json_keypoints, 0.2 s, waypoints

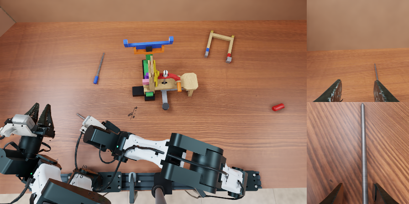R 193 251 22, 38 56 -74, 83 -56 0, 33. L 238 385 205, 99 -12 -4, -12 -99 -1, 35. Camera 62 30 787, 31 0 -95, -1 -100 0
{"right": {"points": [147.6, 184.4, 110.5, 170.5, 266.0, 21.5, 214.8, 236.2, 21.6]}, "left": {"points": [119.3, 399.3, 209.2, 235.1, 357.5, 204.7, 241.7, 412.5, 205.3]}}

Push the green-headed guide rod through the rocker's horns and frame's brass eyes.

{"right": {"points": [155.1, 185.4, 104.4, 177.7, 266.9, 15.3, 221.8, 237.4, 15.3]}, "left": {"points": [119.3, 399.3, 209.2, 235.0, 357.1, 204.7, 241.7, 412.9, 205.2]}}
